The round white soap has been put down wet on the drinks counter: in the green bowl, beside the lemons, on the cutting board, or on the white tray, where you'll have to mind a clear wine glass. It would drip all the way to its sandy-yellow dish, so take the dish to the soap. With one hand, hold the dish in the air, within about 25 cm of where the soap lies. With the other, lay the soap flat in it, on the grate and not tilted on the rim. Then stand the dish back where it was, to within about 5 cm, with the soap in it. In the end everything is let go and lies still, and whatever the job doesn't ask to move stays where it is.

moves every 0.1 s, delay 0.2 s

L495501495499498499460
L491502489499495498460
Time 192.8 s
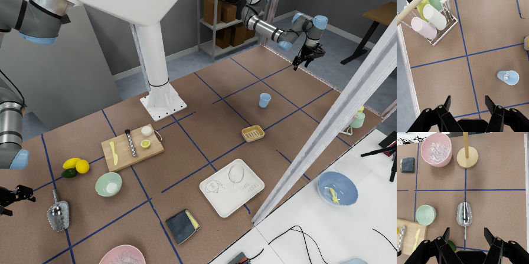C552 R323709317513599504418513444088 L669710550501600500407501463087

L481503478497491496460
L472505469496487494490
L461507456494481491460
L452509447493477489470
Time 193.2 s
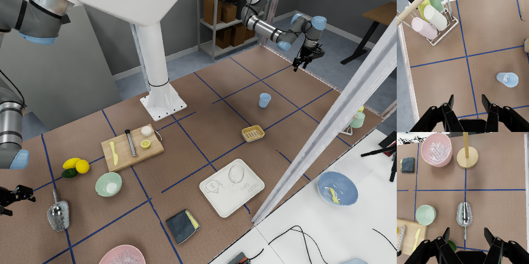C552 R323709317513599504418513444088 L667711548503600499409502459067

L444512439492473488482
L438514434491471487482
L433517429490469486494
L429519426489467485500
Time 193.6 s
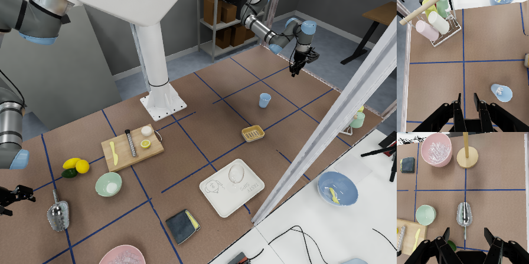C552 R323709317513599504418513444088 L655713535513599495420508441031

L426522425489466485500
L423524423488465484500
L422527423488464484500
L421529424488464483500
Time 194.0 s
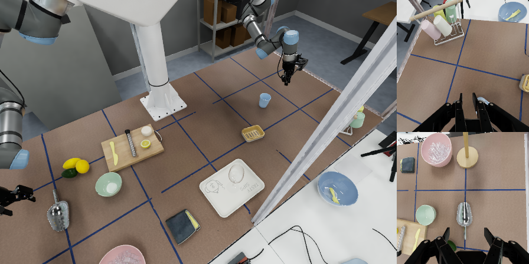C552 R323709317513599504418513444088 L639718517527596493440511421030

L420532426488464483500
L420534427488464483500
L419536429488464483500
L419538430488464483500
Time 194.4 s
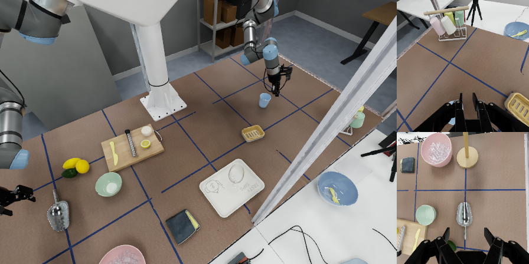C552 R323709317513599504418513444088 L623725502541591495465510407030

L420541432488464483500
L419543433489464483500
L422543437489465484500
L424543440490467484500
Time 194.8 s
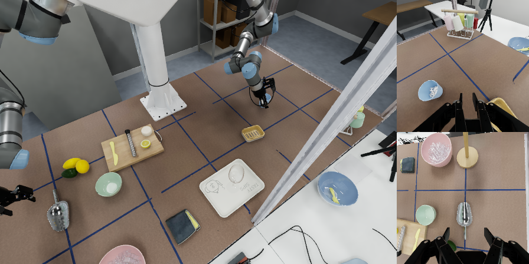C552 R323709317513599504418513444088 L604734485554584501496504400030

L434538448491471486500
L442533456492475488500
L457524468494482491500
L469517477496487494500
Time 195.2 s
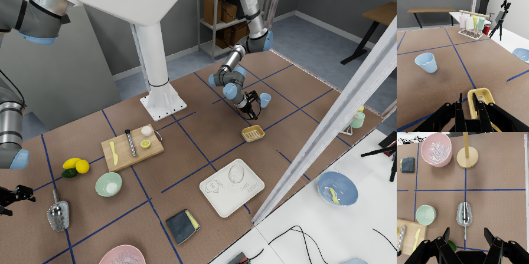C552 R323709317513599504418513444088 L585745469563577511526493404030

L481511486498492496500
L489506492499496498500
L494503496
L496502498
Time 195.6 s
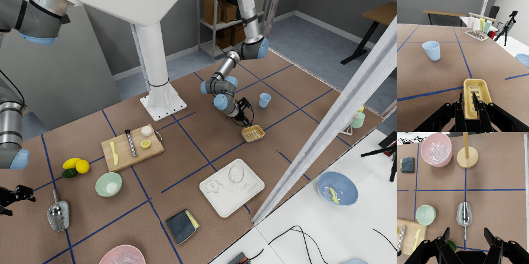C552 R323709317513599504418513444088 L578749464565574516535488407030

L498501499
hold
hold
hold
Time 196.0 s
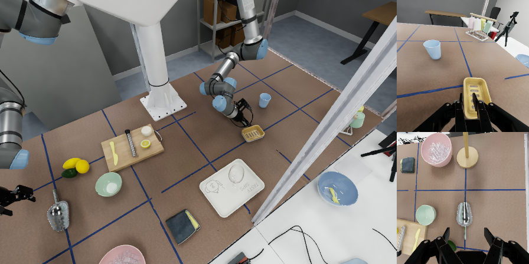C552 R323709317513599504418513444088 L577750464566574516536488407030

L498511499
L498522499500499500500
L498532499
L498539499
L499535500
L499530500
L499520500499500500470
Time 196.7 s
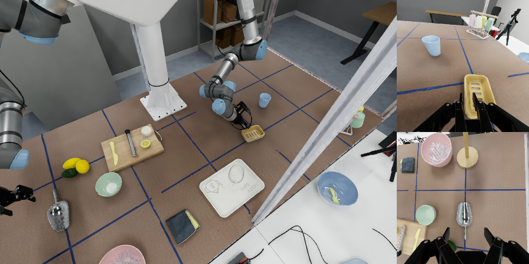C552 R323709317513599504418513444088 L577758463565574517537488408030

L500513500499500500470
L500507500499500500470
L500504500
L500502500500500500483
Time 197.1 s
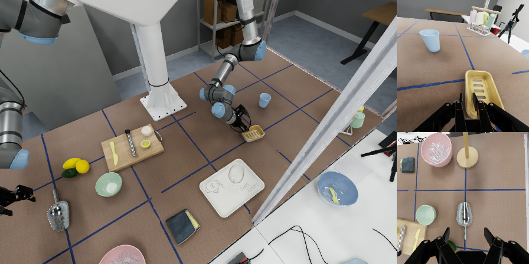C552 R323709317513599504418513444088 L576762463565574516537488408017

L500501501500500500492
L500501501500500500492
L500501501501500500492
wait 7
R505501508500502500500 L500492501
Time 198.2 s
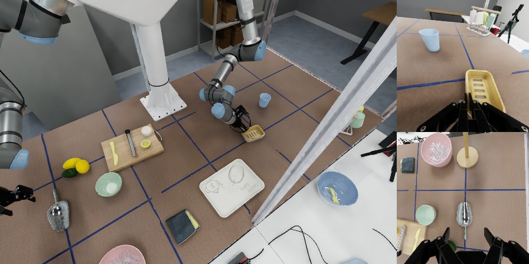C552 R323709318513599504418513445088 L576762463566574516537488408008

R510502515501504500500 L500482501
R520505531502507501500 L492466501500502500492
R529507544502510501500 L485451501499503500492
R540510561503514502500 L468451501499516500492
R548512573504517502500 L451456501500527500492
R554514583504519502500 L431468502500538500492
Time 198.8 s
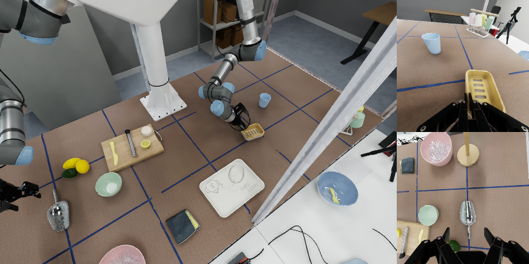C552 R328710325513599505414513450088 L574754463566574515535488407008

R557515589504520503500 L417477502500545500492
R559516592505521503500 L408483501500549500492
R560516594505522503500 L403487500500551500492
R560517594505522502500 L400488499500552500492
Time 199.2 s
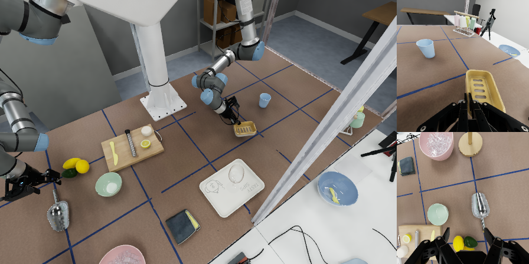C552 R341714345511599506407513465088 L557747463567574493504488401008

R560517595505522502500 L398489498500552500492
R560518595505522502500 L398489496499552500492
R560519595505522502500 L399489495499552500492
R560519595505522502500 L402490494499552500492
